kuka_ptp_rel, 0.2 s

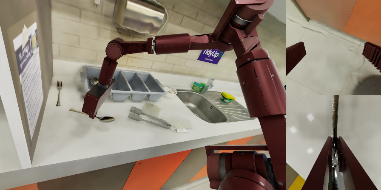R joints 63 67 -48 -87 130 61 7, 573 -302 60, 10 7 -99, 55 -83 0, 6. L joints 74 89 -77 -82 10 45 -16, 483 391 -438, 53 -1 -85, -3 -100 0, 92. Base. Head -49 40. Camera 206 -33 491, 45 -73 -51, -70 -65 30

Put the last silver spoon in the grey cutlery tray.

R: PTP_REL {A1 1.92, A2 -0.01, A3 0.06, A4 5.59, A5 2.19, A6 4.67, A7 1.81}
R: GRIP(0.0)
